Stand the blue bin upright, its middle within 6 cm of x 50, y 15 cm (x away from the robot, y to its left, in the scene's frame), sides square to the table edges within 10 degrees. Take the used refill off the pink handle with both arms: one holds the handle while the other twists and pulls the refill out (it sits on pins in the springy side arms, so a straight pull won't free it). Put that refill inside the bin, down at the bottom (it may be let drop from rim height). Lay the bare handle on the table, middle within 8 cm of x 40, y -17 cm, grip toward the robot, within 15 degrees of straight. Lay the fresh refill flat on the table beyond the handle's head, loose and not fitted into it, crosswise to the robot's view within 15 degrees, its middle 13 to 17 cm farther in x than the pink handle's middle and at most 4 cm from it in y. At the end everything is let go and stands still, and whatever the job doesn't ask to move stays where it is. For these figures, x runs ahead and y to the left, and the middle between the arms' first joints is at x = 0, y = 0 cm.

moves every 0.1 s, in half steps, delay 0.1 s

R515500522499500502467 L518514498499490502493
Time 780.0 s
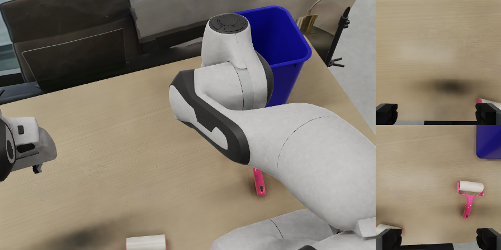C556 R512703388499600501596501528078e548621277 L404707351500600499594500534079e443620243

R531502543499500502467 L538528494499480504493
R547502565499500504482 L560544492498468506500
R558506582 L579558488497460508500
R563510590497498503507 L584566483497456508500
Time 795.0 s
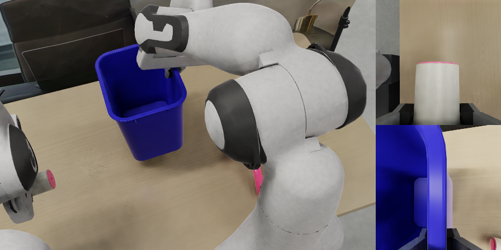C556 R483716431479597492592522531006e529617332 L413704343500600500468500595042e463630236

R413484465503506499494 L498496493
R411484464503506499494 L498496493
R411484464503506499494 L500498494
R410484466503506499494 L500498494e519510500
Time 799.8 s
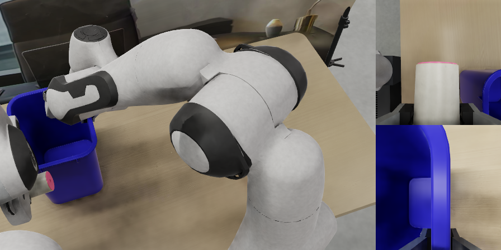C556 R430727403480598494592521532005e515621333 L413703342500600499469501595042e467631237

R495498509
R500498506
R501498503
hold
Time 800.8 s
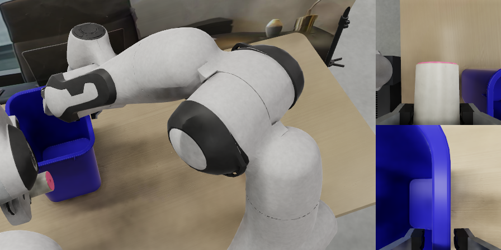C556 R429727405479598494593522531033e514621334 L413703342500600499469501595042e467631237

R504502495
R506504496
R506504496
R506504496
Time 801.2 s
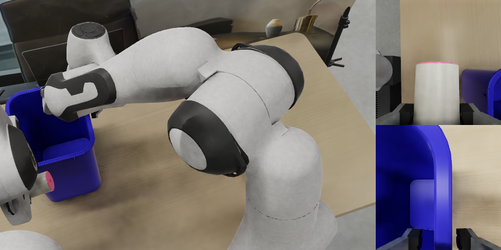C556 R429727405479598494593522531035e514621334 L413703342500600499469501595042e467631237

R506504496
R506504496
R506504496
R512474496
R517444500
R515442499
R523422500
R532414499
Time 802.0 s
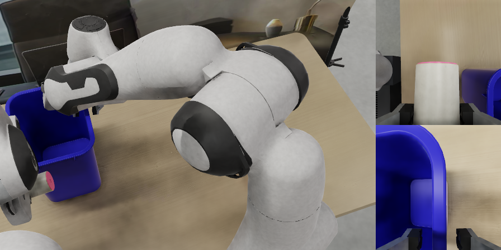C556 R430722405479598493593522530035e516620333 L413703342500600499469501595042e467631237

R535416498
R557434495501500498513
R577454491501500496513
R594486487500500494508
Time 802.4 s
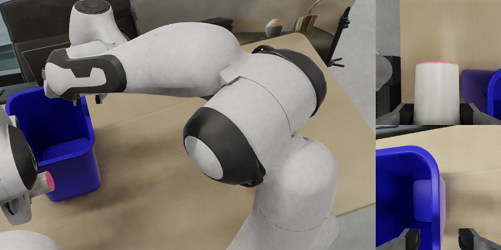C556 R434712406479598493593522530044e520618329 L413703342500600499469501595042e467631237

R604510482500500494500
R608524477500500494500
R609530473
R607528472503498497500
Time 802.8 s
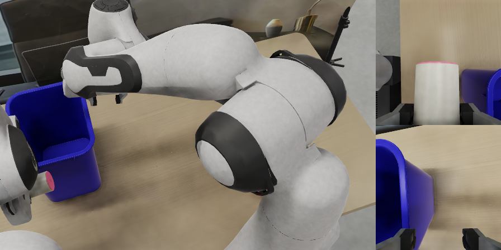C556 R446713406483598492595518526048e524616325 L413703342500600499469501595042e467631237

R607528474505498498500
R606526476505498498500
R604526477505498498500 Le511504504
R604528477505498498500 L520500516e506500508
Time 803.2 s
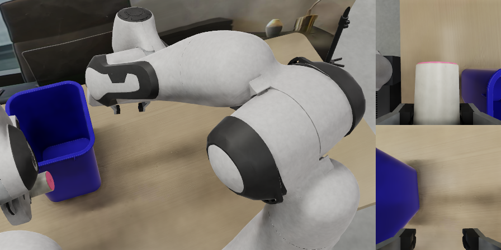C556 R460718403487599491596515525048e528615321 L413703342500600499469501595042e467631237

R603528479507498498500 L540500531
R601530479506498500500 L558498546499498504490
R601530479506498500500 L569496556
R600530476504498499500 L575494565497496503490
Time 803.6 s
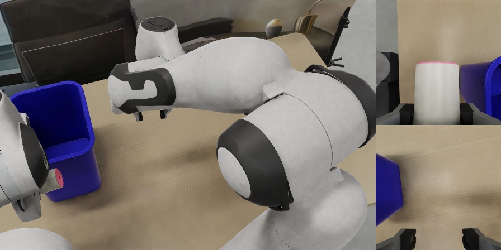C556 R474724402489599491596513523048e532614318 L418704345499600501470499595042e468631237

R599532478505498498500 L577494570
R599532478505498498500 L578496572496496501490
R597532479507498498500 L578498574494496498490
R597532479506496500500 L580498575494494498490
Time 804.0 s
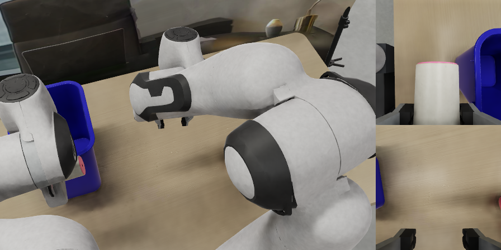C556 R487729400492599490597510521048e534614316 L429703352496600501470498595042e467630239

R595534478506496500500 L580500575494494498490
R595534478504498499500 L581502577494494498490
R595536478 L581504577494496498490
R593536478504498499500 L578508579494496498490
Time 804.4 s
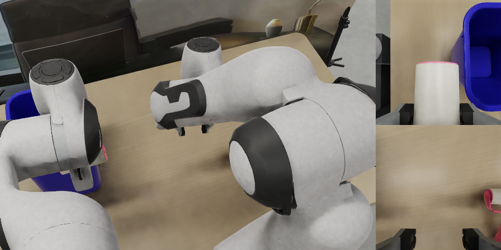C556 R501735399494599490598507520048e536614315 L440704361495600501470497595042e466626245

R593536478505498498500 L575510582492496497490
R590538479505498498500 L570516584492494497490
R590538481505498498500 L564520589492494497490
R590540481504498499500 L557528590494494498490
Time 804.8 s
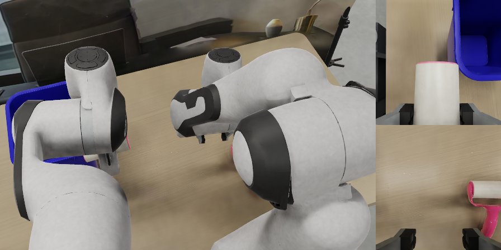C556 R514741397497599490598505518048e538614315 L452705370494600501470498595042e464622254

R589544483504498499500 L555532592494496500490
R591546483505496498500 L550536592494496500490
R590548485503496497500 L549540594494496498490
R588550485503498497500 L545544594493496495490
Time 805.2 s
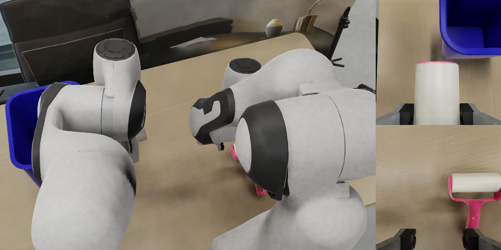C556 R527747395499600491599503517048e539614317 L459711379491600500470497595042e460619267

R588550485 L542548596493496495490
R581548486503498497500 L538550596494496494490
R577544487 L537552598495494490490
R550530490 L537554598496494486490
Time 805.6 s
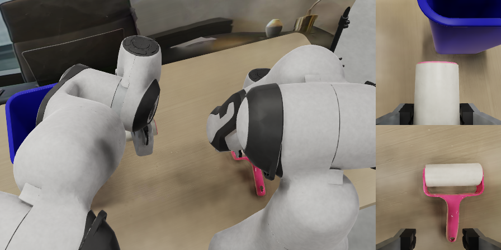C556 R539753393501600491599500515048e540614322 L464719389484599499471497596042e449616284

R530520494 L537558600496492482490
R513510494502494501500 L535564599496492482490
R506504496504494501500 L532572596495490485490
R505502498504494501500 L529576593493490491490
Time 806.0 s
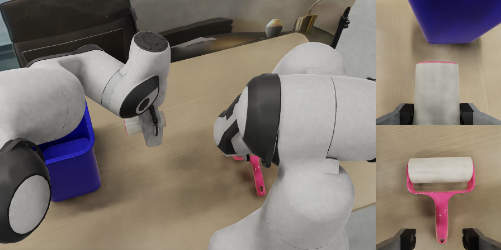C556 R544756392502599490599500515048e540615325 L469726400487599500471497596042e428620305

R505502498504494501500 L525576592493492495490
R505502498504494501500 L520574592494492500490
R505502498504494501500 L516574593496492501490
R505502498504494501500 L514576592495492502490
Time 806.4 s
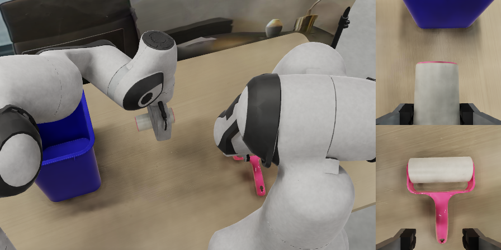C556 R544756392502599490599500515048e540615325 L474735409490600498471499596042e422629321

R506502496 L511580593495490502490
R504502495 L510582593494490504490
R499502496 L510586593494490504490
L508588592496492505490
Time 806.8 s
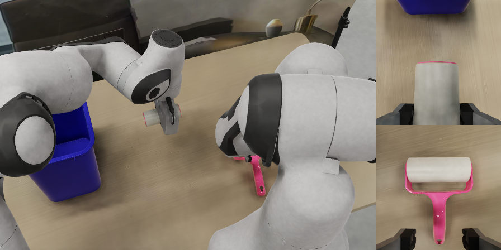C556 R545756392502600491599500517048e540615325 L478744419490599498471499596042e423639332

R496500499 L508590592495492507490
R496500499 L505594587495490507490
R496500499 L501598581495490507490
R496500499 L494582564496490505490
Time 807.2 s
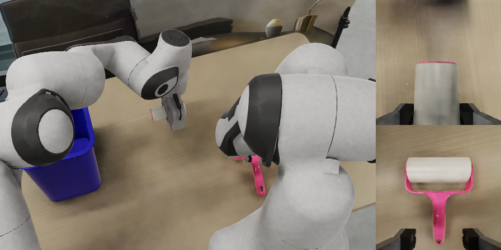C556 R545756392502600491599500517048e540615325 L482753429490599497471500596042e426649341

R496500499 L489582549496492505490
L483576536498492506490
L479574531497492508490
L480560527497492508490
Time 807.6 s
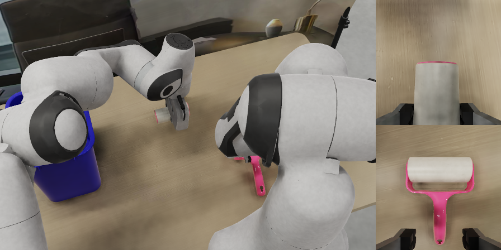C556 R544756392502600491598500518048e540615325 L483761433490599496471501596042e429657346

L481556525500492506490
L480554520500492506490
L478552520500492506490
L479552518501492504490
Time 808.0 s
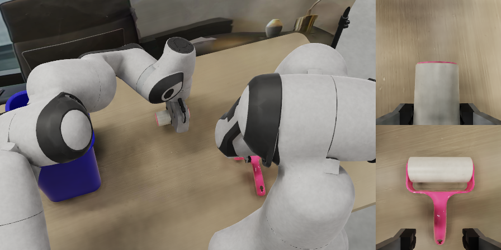C556 R544756392502600491598500518048e540615325 L483766434489599495470501596042e430660348

L481550519501492504490
L481550519501492504490
L481552519501492504490
L481548519502492505490
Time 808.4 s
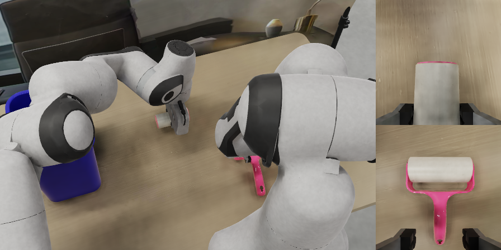C556 R544756392502600491598500518048e540615325 L483769434489599495470502595042e430662348

L481542519502492505490
L481536519502492505490
L479532518502494505490
L479530518501494504490
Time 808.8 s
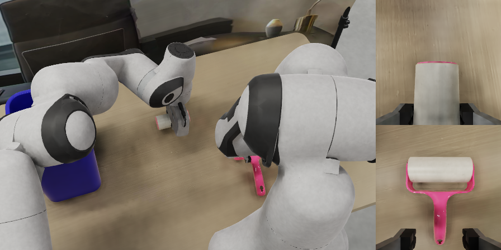C556 R544756392502600491598500518048e540615325 L483770434489599495470502595042e430663349

L479532518501492504490
L479532516501492504490
L479532516501492504490
L479532516501494504490
L479532516501494504490
L479532516501494504490
L479532516501494504490
L479532516501494504490
L483528513501494504490
L488522509499494502490
L496510505
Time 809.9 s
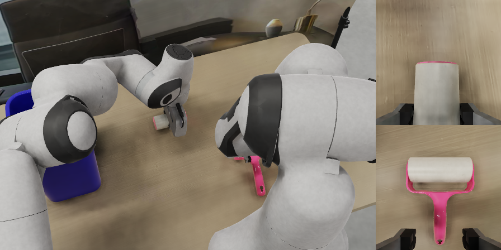C556 R544756392502600492598500518048e540615325 L481774436488599495469501595042e430665350

hold
hold
hold
hold
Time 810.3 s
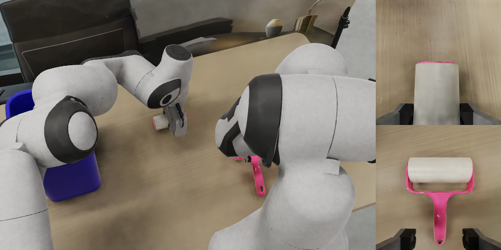C556 R544756392502600492598500518048e540615325 L481774436488599495468501595042e430666350

R501520496 L499500497499500502520
R502542494 L499500497499500502520
R505562493 L499500497499500502520
R506574494 L498500499499500502506
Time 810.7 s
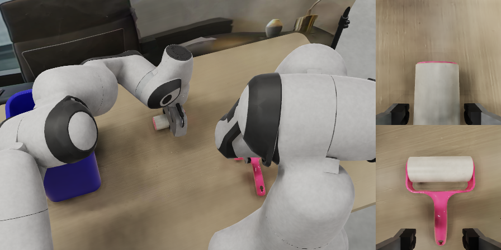C556 R544758391501600493599500516048e540615327 L481774436488599495467500595059e430667350

R505570498496496499500
R504566501497494497500
R501558504497494497500
R500550506497494497500
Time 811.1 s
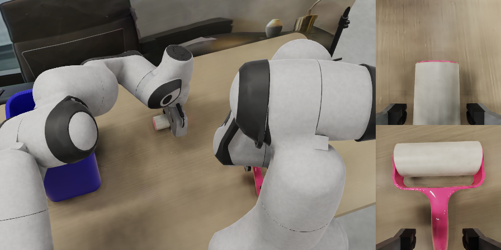C556 R545765389501600493599500515048e538618335 L481775437488599495467500595060e430667350

R501546509496494499500
R502540511498494499500
R504534514498494499500
R506532513498494499500
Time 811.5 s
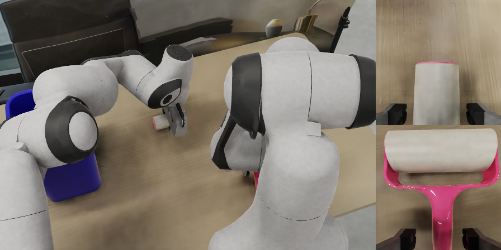C556 R545769389501600492599500515048e537620341 L481774436487599495467500595060e430667350

R506534513
R507534511
R505532510
R505526510
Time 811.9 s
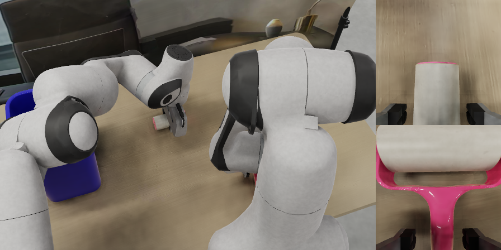C556 R545772389502600492599499516048e536621344 L481774436487599495467501595060e430667350

R504522512
R502518513
R502518513
R502516511497496501460
